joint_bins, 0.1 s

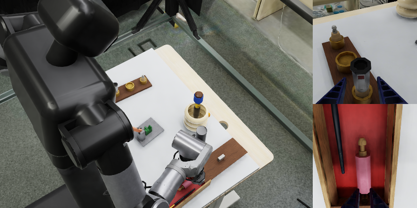R joints -9 -31 18 -101 -27 85 109, 283 -263 61, 0 0 -100, -6 100 0, 15. L joints 13 35 -26 -59 0 -48 69, 259 277 62, 83 -46 -30, -48 -88 1, 42. Camera -134 -641 1369, 32 47 -83, 83 -56 0

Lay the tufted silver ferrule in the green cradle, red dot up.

128 128 128 128 128 128 128 36 128 128 128 128 128 128 128 0
